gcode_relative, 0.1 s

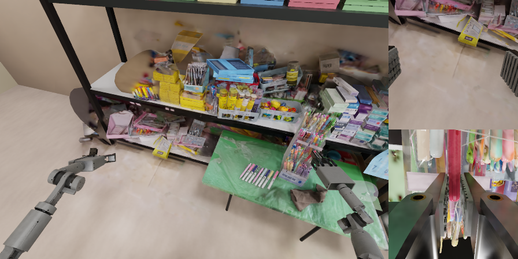R 611 -579 230, 97 -3 -23, 3 100 -2, 10. L 613 444 230, 75 0 -66, 1 -100 2, 81. Base. Camera 60 0 957, 71 1 -71, 0 -100 -1

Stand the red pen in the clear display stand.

T1 G91 G1 X-0.3 Y-0.5 Z-3.5 A0.0 B0.0 C0.0 S0.0
